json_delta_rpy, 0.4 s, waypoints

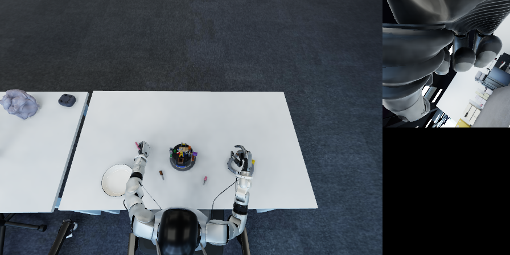R 353 -216 274, 50 85 19, 67 -51 54, 23, tips -40 76 128, -38 112 128, -32 75 77, -47 78 73, -57 81 60. L 413 293 12, 25 55 -80, 90 -44 -2, 17, tips 14 81 130, 12 111 128, 14 81 76, 29 84 75, 42 84 66. Camera -6 -28 1121, 48 2 -88, 8 -100 2

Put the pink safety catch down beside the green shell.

{"right": {"position": {"x": 0.1, "y": 0.1, "z": 0.2}, "rotation": {"roll": 0.1, "pitch": -0.1, "yaw": 0.0}, "grip": 0.33, "thumb": {"thumb_x": 0.0, "thumb_y": 0.1, "thumb_z": -0.1}, "index": {"index_x": 0.0, "index_y": -0.3, "index_z": -0.1}, "middle": {"middle_x": 0.0, "middle_y": 0.0, "middle_z": 0.1}}, "left": {"position": {"x": -7.1, "y": -7.7, "z": 19.8}, "rotation": {"roll": -0.4, "pitch": -0.2, "yaw": -0.4}, "grip": 0.00, "thumb": {"thumb_x": 0.0, "thumb_y": -0.1, "thumb_z": 0.0}, "little": {"little_x": 0.0, "little_y": 0.0, "little_z": 0.1}}}
